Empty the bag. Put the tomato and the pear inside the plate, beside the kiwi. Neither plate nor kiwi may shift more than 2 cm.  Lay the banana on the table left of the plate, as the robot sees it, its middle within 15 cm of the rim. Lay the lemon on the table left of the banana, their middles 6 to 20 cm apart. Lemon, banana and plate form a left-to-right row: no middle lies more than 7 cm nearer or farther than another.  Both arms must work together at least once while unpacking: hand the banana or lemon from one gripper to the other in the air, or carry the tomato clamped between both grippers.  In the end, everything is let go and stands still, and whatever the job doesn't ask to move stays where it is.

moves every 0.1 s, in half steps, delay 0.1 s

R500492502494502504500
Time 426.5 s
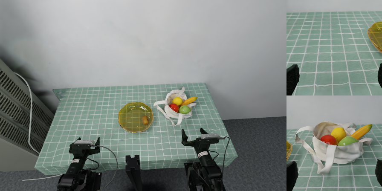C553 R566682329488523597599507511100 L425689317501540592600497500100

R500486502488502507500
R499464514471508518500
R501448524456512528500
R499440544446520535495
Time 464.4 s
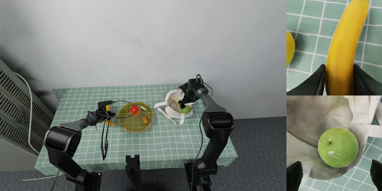C553 R570693376506599508586491550087 L434709363484587546597505524030

hold
R502512502496496498500 L500510502
R504526506492494494500 L500520502
R506550508489490489500 L500538502502500500490
R507568512489490487500 L500548500
R503566512494492492500 L500544500
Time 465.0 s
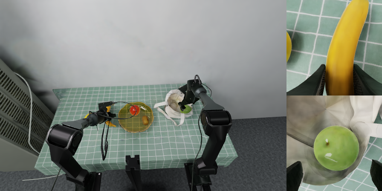C553 R573701377510599502584490553087 L434715363484587546597505524030

R501562510498494496500 L500536502
R498548506 L500524504
R498538504 L500520502
R496526502 L500516500
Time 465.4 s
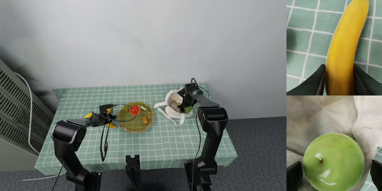C553 R573710378512599502583489555087 L434719364484586548597504524030

R496518500 L498516496
R494508500500498500493 L496514494498500502516
R494504500500500500493 L496512492498500502516
R494502500500500500486 L496510494498500502511
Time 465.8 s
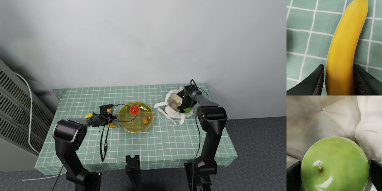C553 R573712378512599502582489555081 L434721364484586548597505524044

R494502500500500500486 L498504498
R494502500500498500486
R494500500500498500486
R496502500500500500493
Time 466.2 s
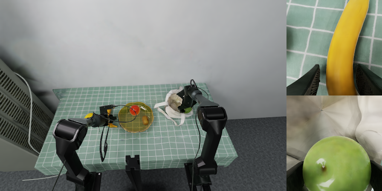C553 R573712378512599502582489555077 L434721364484586548597505524045

R498502500500500500493
R498500500500500500493
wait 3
R494484500 L500492498
R488468501 L502484494
R470424504514500503490 L505462486
